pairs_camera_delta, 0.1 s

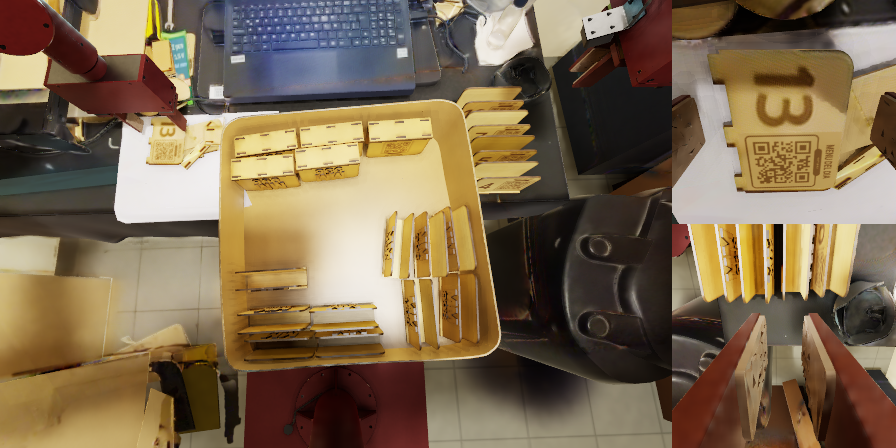R 316 -192 403, 0 21 98, -3 -98 21, 15. L -316 -181 570, 8 20 98, 100 0 -8, 74. Base. Head 0 78. Camera 558, 0 -21 -98

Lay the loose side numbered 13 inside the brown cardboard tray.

R: position x=+0 y=+0 z=+0 rotation rx=+0.1 ry=-0.1 rz=+0.0 grip=-2 | L: position x=+0 y=+2 z=+8 rotation rx=+0.0 ry=+0.0 rz=-0.1 | base forward=+0 left=+0 turn_left=+0.0
